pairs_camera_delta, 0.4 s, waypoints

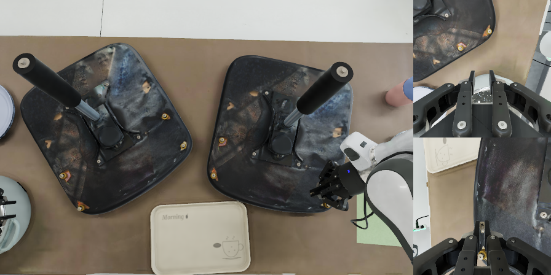R 295 151 713, -37 46 81, 7 -85 52, 9. L -434 158 577, 0 15 99, 6 99 -15, 26. Camera 874, 1 -15 -99

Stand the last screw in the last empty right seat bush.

R: position x=+74 y=-55 z=+10 rotation rx=+14.3 ry=-29.5 rz=-9.0 grip=-9 | L: position x=+0 y=+0 z=+0 grip=-1
